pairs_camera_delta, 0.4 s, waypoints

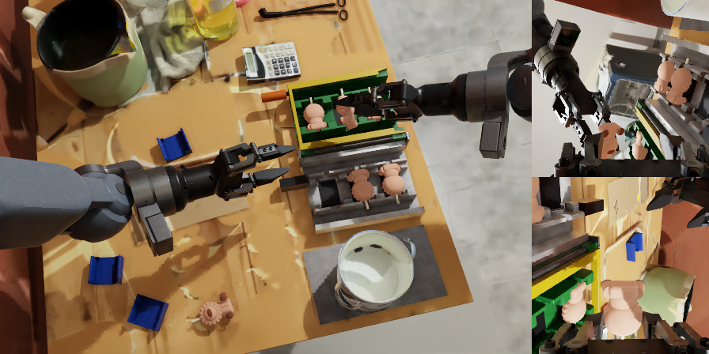R 134 -117 837, -87 0 50, -49 -22 -85, 36. L 32 -27 800, 92 -24 31, -12 57 81, 55. Camera 868, -7 -35 -93

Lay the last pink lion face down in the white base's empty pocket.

R: position x=+1 y=-10 z=+18 rotation rx=+2.4 ry=+22.9 rz=-9.1 grip=-36 | L: position x=-23 y=+57 z=-7 rotation rx=-18.1 ry=-13.9 rz=-10.9 grip=+1
